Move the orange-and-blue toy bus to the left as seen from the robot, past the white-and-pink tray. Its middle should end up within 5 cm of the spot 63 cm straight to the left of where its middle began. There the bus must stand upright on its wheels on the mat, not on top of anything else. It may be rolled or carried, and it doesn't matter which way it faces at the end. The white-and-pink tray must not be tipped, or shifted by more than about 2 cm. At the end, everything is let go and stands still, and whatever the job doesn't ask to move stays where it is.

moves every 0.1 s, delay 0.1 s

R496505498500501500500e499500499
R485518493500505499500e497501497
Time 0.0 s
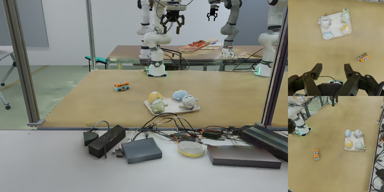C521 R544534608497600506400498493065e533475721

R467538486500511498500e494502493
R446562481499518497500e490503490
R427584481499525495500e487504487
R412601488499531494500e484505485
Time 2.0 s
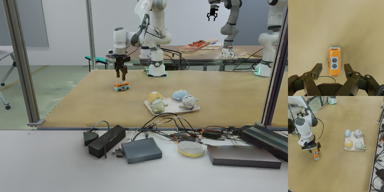C521 R457618636499600502442498581065e518480710

R504499498
R503499500
hold
R501498501
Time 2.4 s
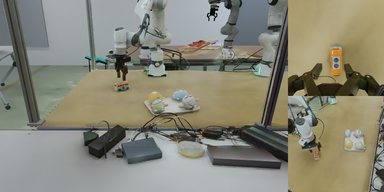C521 R458618635500600500443500582065e519480710

R501498501
R501498500
R501498500
R501498500
R501498500
R501498501
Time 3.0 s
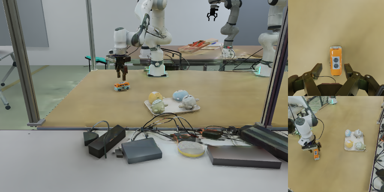C521 R458618635500600500444500583065e519480710

hold
hold
hold
hold
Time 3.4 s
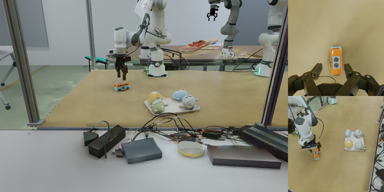C521 R458618635500600500444500583065e519479710

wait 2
R498502501
R496504502500498500500
R495509503
R494513503
R493519502500497501500
R492524501500497501500
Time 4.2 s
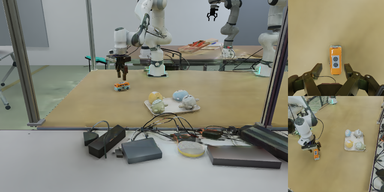C521 R459619636501600499443501582065e519480710

R491533500
R491541499
R491542498
R492540498
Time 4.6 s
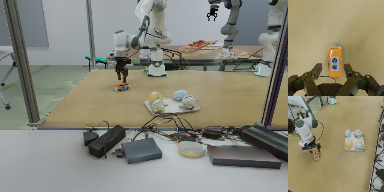C521 R458627637501600499443501582065e518482705

R492533497
R492526496
R492517495
R492512494
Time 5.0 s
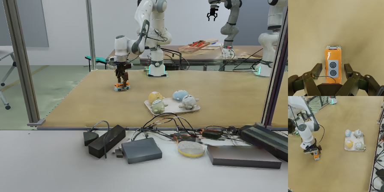C521 R458633638500600500443500582065e518484701

R492509494
R493508494
R493508494
R493508494
R493508494501498500460
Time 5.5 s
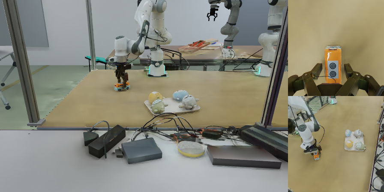C521 R458633637500600499442501582065e517485700

R494508496501499500460
R497506497501500500460
R499503499501500500460
R502499502501500500460
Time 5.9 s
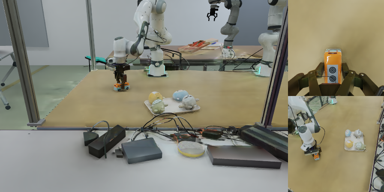C521 R456634636500600499441500581049e516486699

R503499503501500500460
R503499503501500499460
R503499503
R503499503
R503499503
R503499504
R504494504
R503489504
R505481504
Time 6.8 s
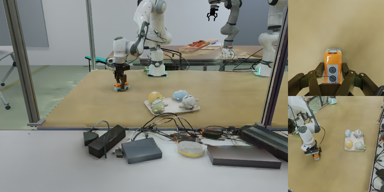C521 R456634635500600500441500581049e516486699

R506474503
R512467503
R518462503
R517467503
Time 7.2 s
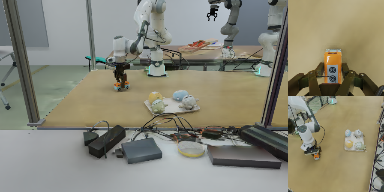C521 R457631635501600501440500580049e517485700

R515475505
R511483508
R508488510
R506490510
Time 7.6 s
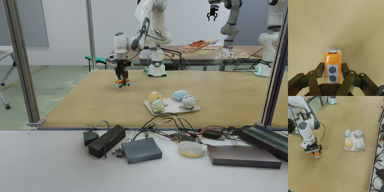C521 R459627634501600500440500580049e518483704

R507490507
R506491504
R504493501
R501496500
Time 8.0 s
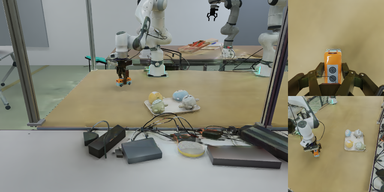C521 R461624636501600500441500581049e519481707

hold
R498502499
R498503499
R498503499
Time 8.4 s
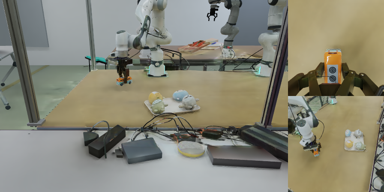C521 R461624637501600500442501581049e519480708

R498503499
R498503499
R498503499
R498503499
R498503499
R498503498
R498502498
R498501497
R498500496
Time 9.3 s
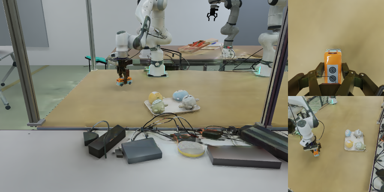C521 R461624637501600501441500581049e519481708

R498499496
R499499497
hold
hold
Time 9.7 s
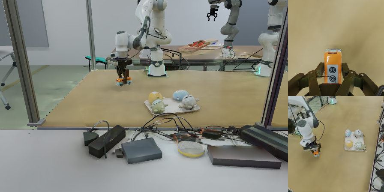C521 R460624636500600500441500581049e519481707

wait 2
R515499501
R530498501
R544498501
R542497503
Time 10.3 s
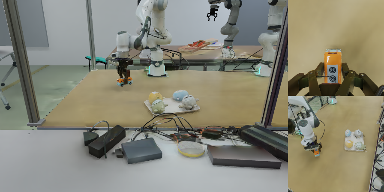C521 R465625635500600502442498581049e520481707

R546494505
R547491507497500500490
R551490508497500499490
R544489508496500499490
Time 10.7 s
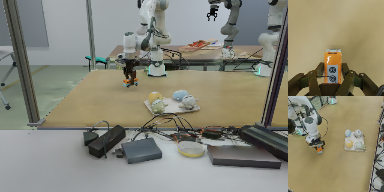C521 R477626634499600503442497581049e523479709

R545490508496500499490
R546491508496500499490
R551492508497500499490
R544493507497500498490
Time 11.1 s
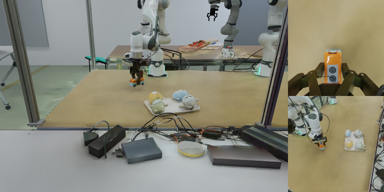C521 R489625635498600503442497581049e525477713

R545493507497500498490
R545493507497500498490
R549493507497500499490
R542493507497500499490
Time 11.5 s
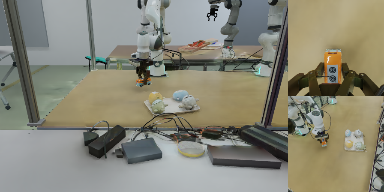C521 R501625634499600503442497581049e527476716

R544493508497500499490
R545493508497500498490
R549493508497500498490
R540493508497500498490
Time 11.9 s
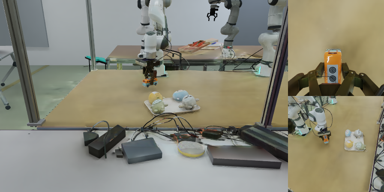C521 R514625634499600502442497581049e529476718

R542492508497500499490
R543492508
R548493508
R540493508498499498490
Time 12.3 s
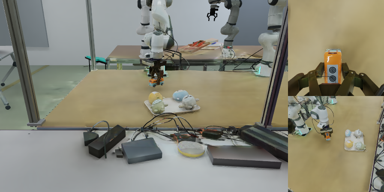C521 R526625634498600502442497581049e531475718

R541493508
R541493508
R546493508
R539493508
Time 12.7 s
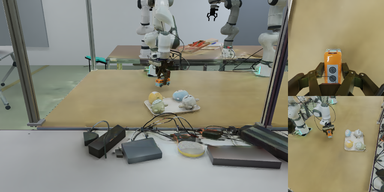C521 R538625635499600502441498581049e533475719

R540493507
R541493506
R546493505
R539493504
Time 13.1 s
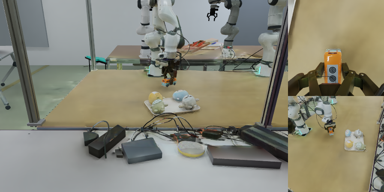C521 R550625636499600501441498581049e535475719

R540494503
R541495502
R546496502
R538498502
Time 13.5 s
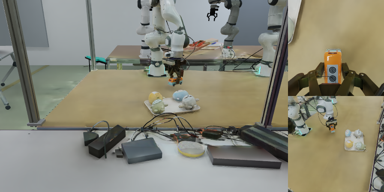C521 R562623636499600500441500580049e538475719

R540500502
R541501502
R546501502
R539501502
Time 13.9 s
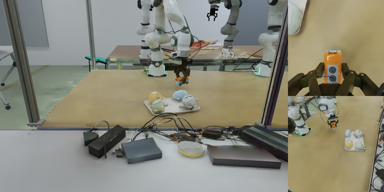C521 R576623636499600499440501580049e542476718

R540501502
R542502501
R546502501
R539502502
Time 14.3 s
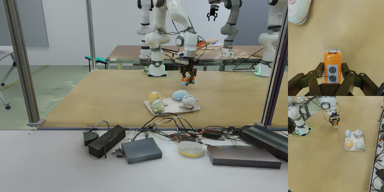C521 R588623636499600499440501580049e546478716

R541503502
R542505502
R546506502
R538505502
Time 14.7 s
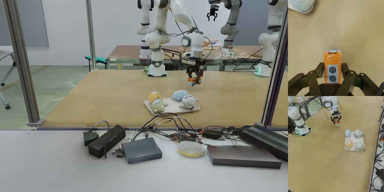C521 R598624636499600499440501580049e550479714

R537508502
R534509502
R532509502
R523507502
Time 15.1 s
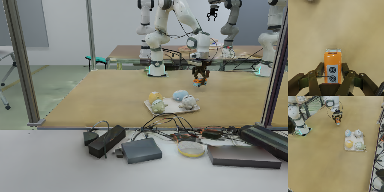C521 R609627636499600499440501580049e555482710

R519509502
R514510502
R511508502
R508509502
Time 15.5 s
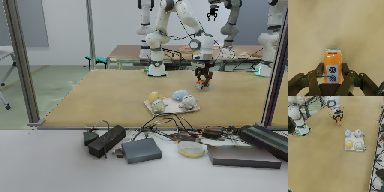C521 R612629636499600499440500580049e558484708

R506509502
R505509502
R505509502
R505507501
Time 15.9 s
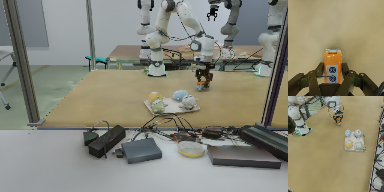C521 R613632636498600500440499580049e559486707

R505507501
R505508501
R505506501
R505504501
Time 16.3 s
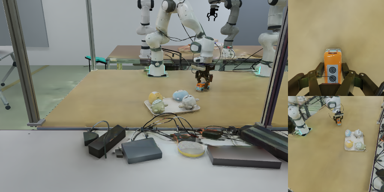C521 R613634636498600500440499580049e560486706

R505503502
R504503502
R503503502
R502503502
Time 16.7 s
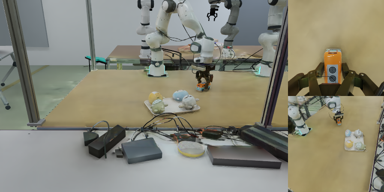C521 R614634636500600500442500581049e560487706

R500503502
R499503502
R499502502
R499502502
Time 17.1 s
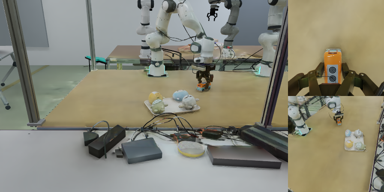C521 R614634636500600500442500581049e560487706

R498502502
R498502502
R498502501500499501516
R498502501500499501516
R498502501500499501516
R498502501500500501514
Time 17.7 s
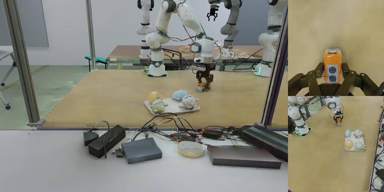C521 R614635637500600501442499581061e561487706

R499498499
R500494496
R500492496
R500493496
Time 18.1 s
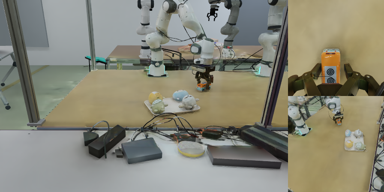C521 R614636637499600501442499581065e561488705

R499493498
R499494500
R498495501
R498497502
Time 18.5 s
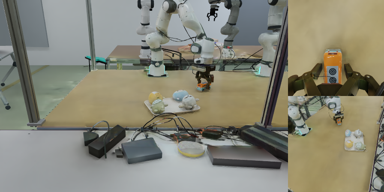C521 R615635636500600500442500581065e561487705

R497491502
R497486503
R496475504
R496466504
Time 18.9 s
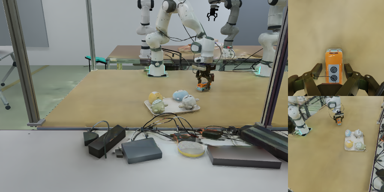C521 R615632635500600500442500581065e559486707

R496451504
R496440504
R496453503
R497471502
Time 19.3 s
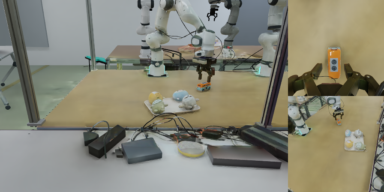C521 R615617636501600500442500581065e555482712

R497490501
R496503501
R496508501
R497507501
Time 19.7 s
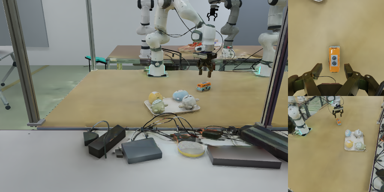C521 R614613636501600500442500581065e552479716

R498506500
R500505499
R500503498
R501502498
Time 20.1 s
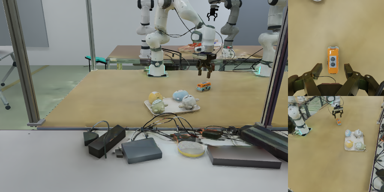C521 R613614637499600500441499581065e553479715

R502500497
R502499497
R503499497
R502499497
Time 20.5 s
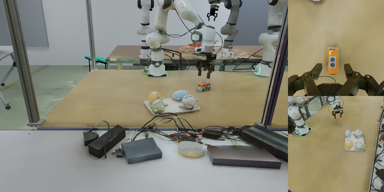C521 R614615637499600500442499581065e553480715

R502500498
hold
hold
hold
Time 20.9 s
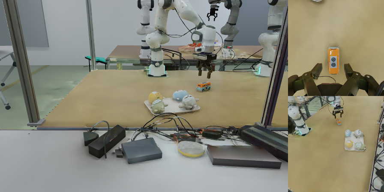C521 R614615636499600500442500581065e553480715

hold
hold
hold
hold
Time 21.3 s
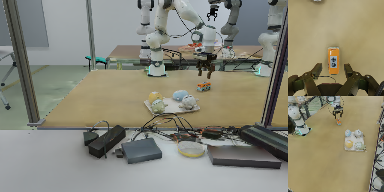C521 R614615636499600500442500581065e553480715

hold
hold
hold
hold
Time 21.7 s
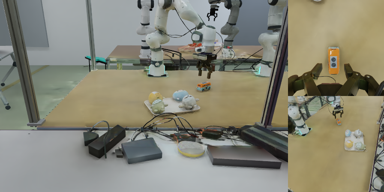C521 R614615636499600500442500581065e553480715

hold
hold
hold
hold
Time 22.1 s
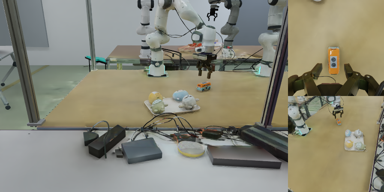C521 R614615636499600500442500581065e553480715

done
